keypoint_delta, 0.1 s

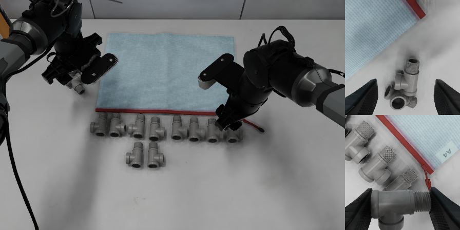R 130 626 323, -9 99 10, 71 -1 70, 54. L -213 630 429, -10 99 9, -67 0 -75, 58. Camera 703, 0 89 46, 100 0 0

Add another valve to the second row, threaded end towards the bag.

R430500464526499504441501464 L500500500497500497503500503
